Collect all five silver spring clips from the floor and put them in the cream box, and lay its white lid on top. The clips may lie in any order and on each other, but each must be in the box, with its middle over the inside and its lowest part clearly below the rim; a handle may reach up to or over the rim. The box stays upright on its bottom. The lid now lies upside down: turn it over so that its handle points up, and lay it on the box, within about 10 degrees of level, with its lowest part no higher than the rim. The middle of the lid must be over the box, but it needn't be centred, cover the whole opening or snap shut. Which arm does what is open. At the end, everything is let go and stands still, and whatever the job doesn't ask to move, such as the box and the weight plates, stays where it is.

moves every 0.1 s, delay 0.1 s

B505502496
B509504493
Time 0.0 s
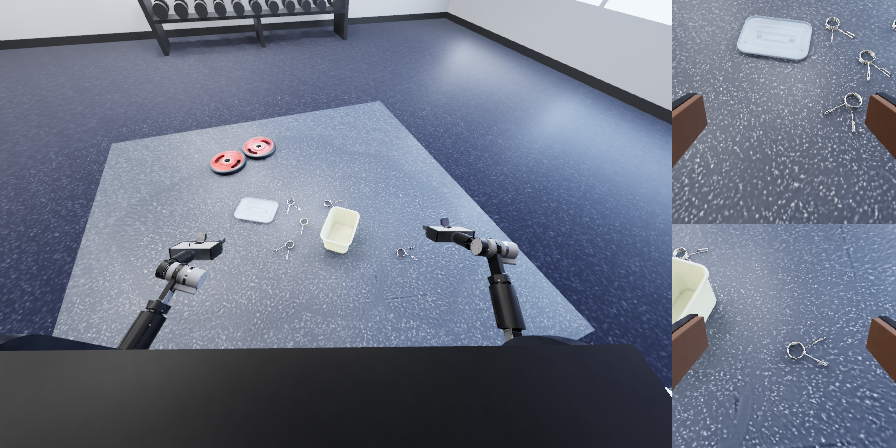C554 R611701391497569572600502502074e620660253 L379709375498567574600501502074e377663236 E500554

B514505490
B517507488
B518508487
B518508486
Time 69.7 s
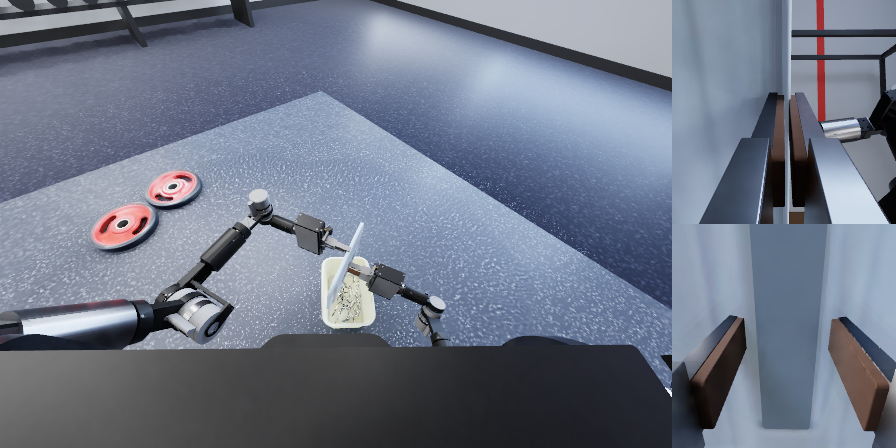C554 R514680334409496540497600501037e579658223 L513655336592500460500400500002e408642291 E500554

R500500500500500500462
R500500500500500500474
R500500500500500500474
R500500500500500500474
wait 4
L500500500500500500530
L500500500500500500530
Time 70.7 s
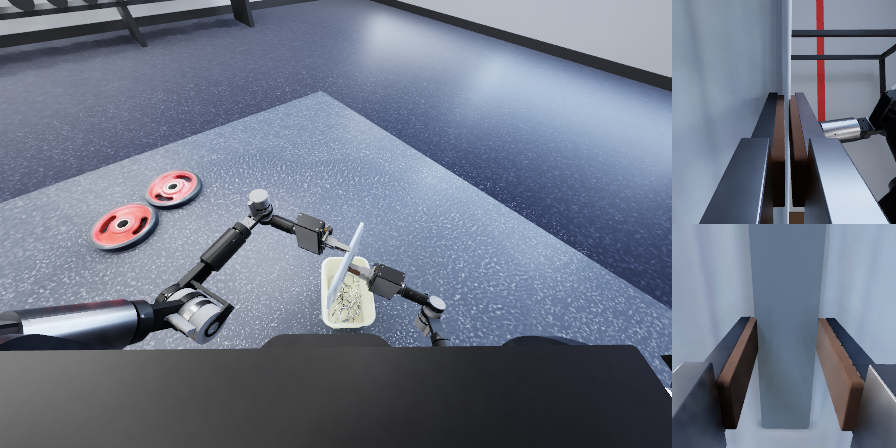C554 R514680334409496540497600501026e579658223 L513655336592500460500400500020e408642291 E500554

L500500500500500500512
hold
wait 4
L491500504
L481500508
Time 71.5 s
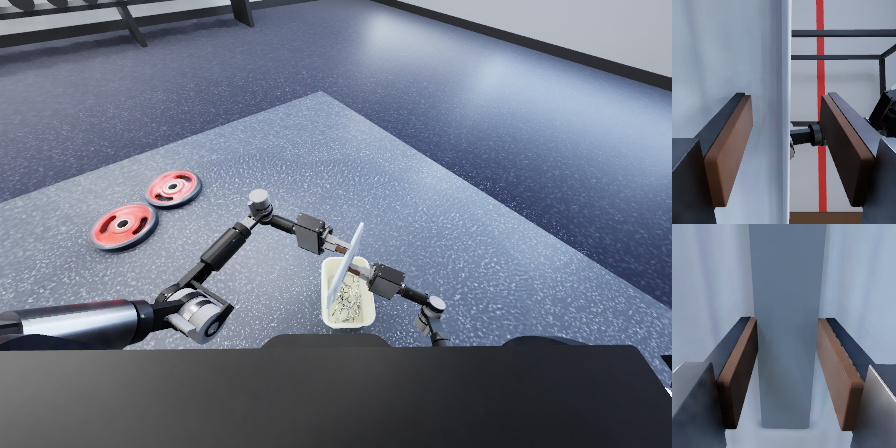C554 R514680334409496540497600501026e580658223 L512655336592500460500400500031e406642292 E500554

R500502500499499496490 L471500514
R500504500498498493490e515504499 L463500517e471494515
R500507499498497489490e520506499 L460500519e469492516
R500509498498496484490 L458501520
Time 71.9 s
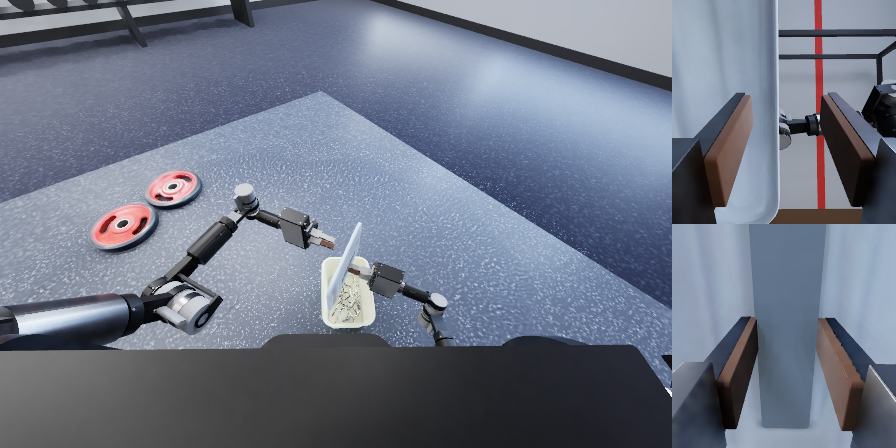C554 R514682334408508537508600498026e584659224 L496654343592500460500400500031e397640296 E500554

R500509498497496482490 L463500518
R501510498496496481490 L469500515
R501511499497496480490 L479500510
R501511499497495480490 L487500507
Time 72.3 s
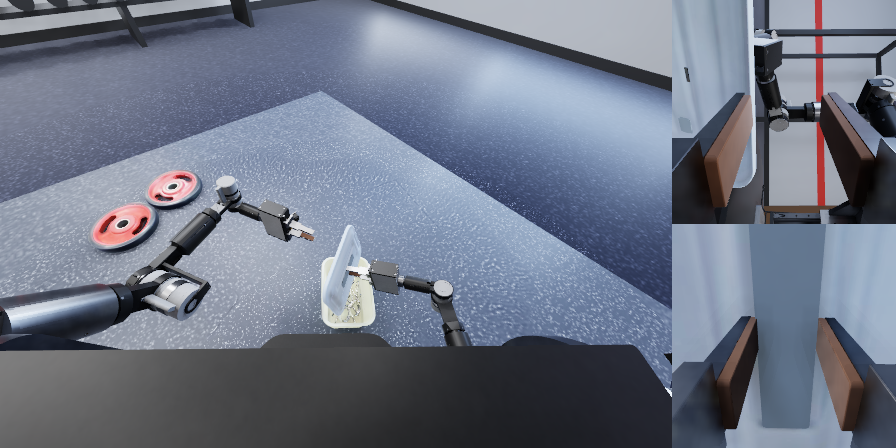C554 R514687333412537530537593494026e590661227 L483654349592500460500400500031e390637301 E500554

R501510499497495481490 L493500503
R501509500497496481490
R500509500497496480490
R500509500497495480490
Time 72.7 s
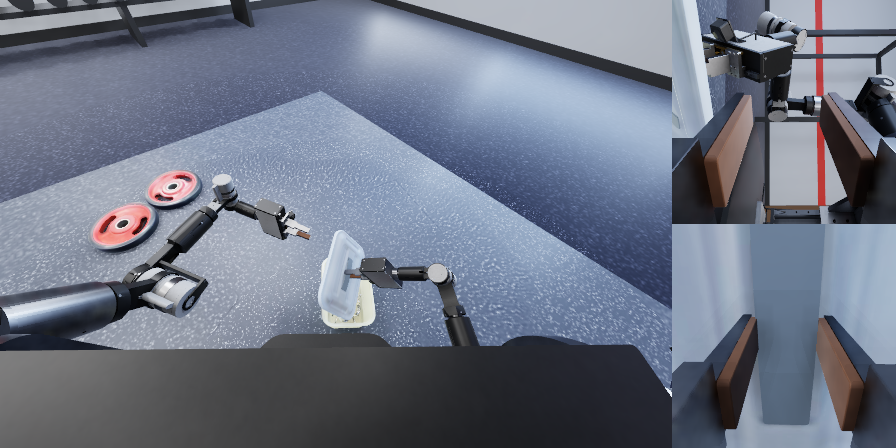C554 R514692332426564521564576493026e591661237 L481654349592500460500400500031e388636302 E500554

R501509500497495481490
R501509501497496481490
R500509500497496481490
R499508500497496481490 Le496498503
